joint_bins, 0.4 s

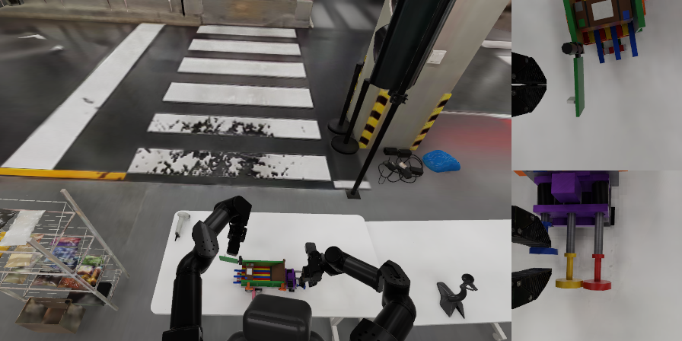R joints -66 -49 94 -88 -137 40 -55, 389 -231 69, 0 1 -100, -2 -100 -1, 25. L joints -91 7 -113 -35 -31 -69 -50, 535 137 191, 4 17 -98, 21 96 18, 0. Camera -95 78 1398, 69 -4 -72, -2 -100 3

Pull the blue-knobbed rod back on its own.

127 121 129 130 133 135 136 60 128 128 127 128 128 128 128 0
